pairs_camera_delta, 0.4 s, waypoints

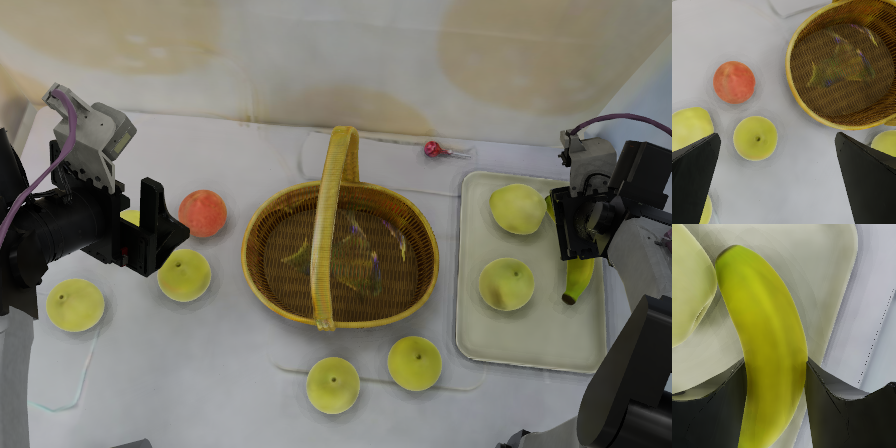R 357 22 893, 8 -9 99, 98 -18 -9, 40. L -207 -10 676, 49 -35 80, 85 39 -35, 87. Camera 864, 2 -40 -92

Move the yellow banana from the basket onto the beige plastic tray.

R: position x=+0 y=+8 z=+12 rotation rx=-0.1 ry=+0.3 rz=-0.3 grip=-11 | L: position x=+0 y=+0 z=+0 rotation rx=+0.0 ry=+0.1 rz=+0.1 grip=+1
